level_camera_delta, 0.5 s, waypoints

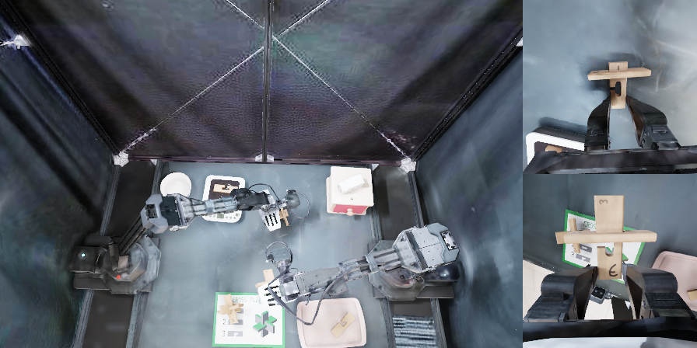R 44 1062 105, -27 96 0, 94 27 22, 27. L 40 1245 406, 17 98 5, 30 -1 -95, 28. Camera 1257, 0 90 43, 100 -1 0

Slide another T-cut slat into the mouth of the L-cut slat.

R500500500500500500473 L478466483497501510472
